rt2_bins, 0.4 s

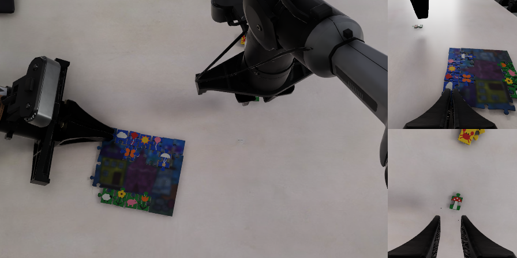R 327 -136 41, -1 -1 -100, 20 -98 1, 22. L 278 62 11, -10 -89 -44, -99 10 2, 1. Camera 19 -10 831, 31 -6 -95, -1 -100 6

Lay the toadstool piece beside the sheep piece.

0 128 128 120 128 130 103 201 128 128 128 128 128 128 252
